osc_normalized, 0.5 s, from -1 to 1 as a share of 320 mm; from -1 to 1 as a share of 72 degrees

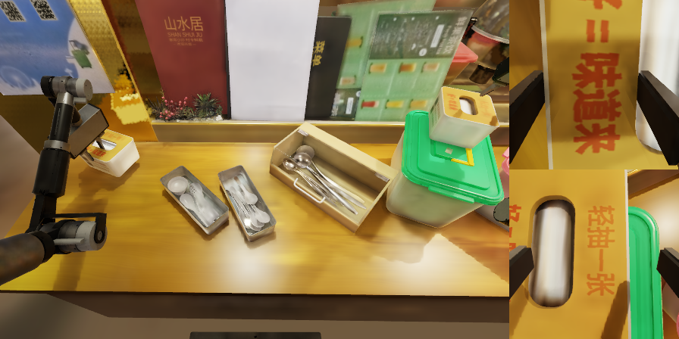R 709 -653 363, 52 -12 -84, -40 -91 -11, 70. L 728 548 134, 18 19 -97, 92 -39 10, 45. Base. Head 0 50. Camera 146 -1 734, 64 0 -77, 0 -100 0

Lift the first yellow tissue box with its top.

[-0.002, -0.001, 0.017, -0.002, -0.001, 0.001, -0.70, -0.005, -0.035, 0.024, -0.003, 0.000, -0.033, 0.99, 0.000, 0.000, 0.001, 0.000, 0.000]
